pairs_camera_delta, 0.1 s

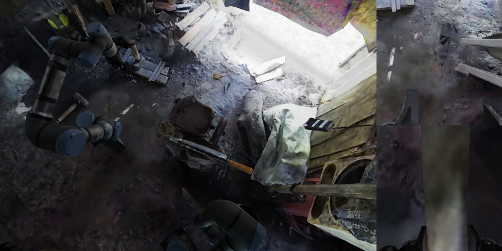R 133 614 1556, -37 23 90, 59 -69 42, 53. L -359 -301 1279, 15 38 91, 85 42 -31, 87. Camera 1946, 0 -31 -95

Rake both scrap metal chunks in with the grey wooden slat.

R: position x=-74 y=-63 z=-17 rotation rx=+0.3 ry=-3.9 rz=-5.6 grip=-40 | L: position x=+1 y=+17 z=+7 rotation rx=-8.0 ry=-4.4 rz=-3.7
